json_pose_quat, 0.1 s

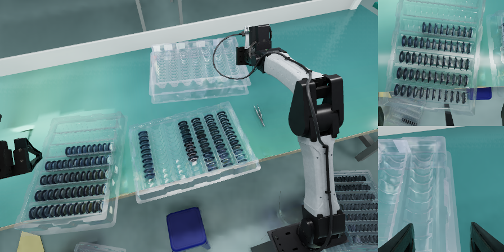R 666 -358 148, 83 -13 -54, -16 -99 -1, 50. L 276 353 316, 50 1 -87, -1 -100 -2, 98. Camera 2 7 699, 56 -9 -82, -23 -97 -6
{"right": {"position": [0.666, -0.358, 0.148], "rotation": [0.035, 0.875, -0.070, 0.477], "gripper": 0.050}, "left": {"position": [0.276, 0.353, 0.316], "rotation": [0.007, -0.966, 0.006, -0.257], "gripper": 0.098}}

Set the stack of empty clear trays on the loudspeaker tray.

{"right": {"position": [0.666, -0.358, 0.143], "rotation": [0.035, 0.877, -0.070, 0.474]}}
